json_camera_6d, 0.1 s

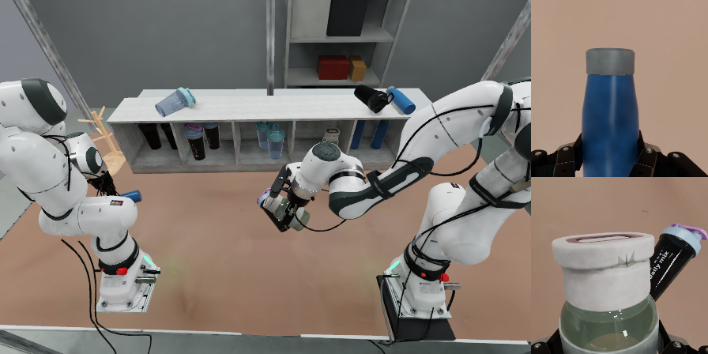R 82 133 930, -21 56 80, 40 -70 60, 86. L -679 117 1155, 5 76 65, -37 -59 72, 52. Camera 967, -1 -71 -70
{"right": {"position": [0.082, 0.133, 0.930], "rotation": [-0.893, -0.445, 0.073, 0.397, -0.699, 0.595], "gripper": 0.086}, "left": {"position": [-0.679, 0.117, 1.155], "rotation": [-0.926, 0.276, -0.257, -0.375, -0.588, 0.717], "gripper": 0.052}}

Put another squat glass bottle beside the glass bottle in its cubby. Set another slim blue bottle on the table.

{"right": {"position": [0.111, 0.099, 0.927], "rotation": [-0.850, -0.527, 0.017, 0.457, -0.720, 0.522], "gripper": 0.045}, "left": {"position": [-0.642, 0.107, 1.154], "rotation": [-0.952, 0.231, -0.203, -0.303, -0.603, 0.738], "gripper": 0.013}}
